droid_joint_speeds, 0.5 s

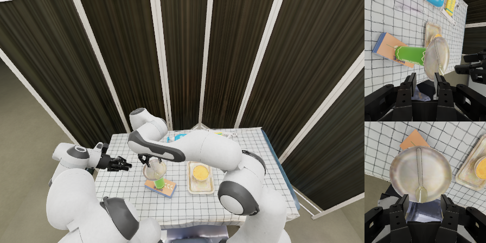R joints 15 18 40 -90 -5 91 -15, 362 200 338, -22 -11 -97, 42 -91 1, 51. L joints 33 -19 9 -139 -36 90 -2, 342 349 329, 10 -74 -67, 8 -66 75, 30. Camera -84 26 1127, 69 2 -72, 0 -100 -2

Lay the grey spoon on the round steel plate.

[-0.05, -0.10, 0.00, 0.00, 0.05, -0.08, -0.06, 0.00, 0.00, 0.00, 0.00, 0.00, 0.00, 0.00, 0.00, 0.03]
